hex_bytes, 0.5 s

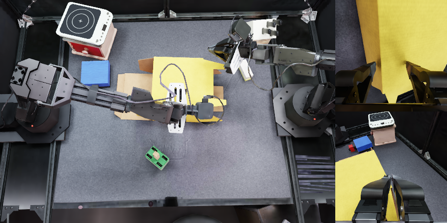R 135 813 456, -80 47 36, 44 7 89, 0. L 37 886 291, 22 89 39, 1 -40 92, 54. Camera 1010, -1 96 29, 100 1 0

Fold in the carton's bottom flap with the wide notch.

6CC60473FA0485E669FFF8068007FD7FF80A7F8000
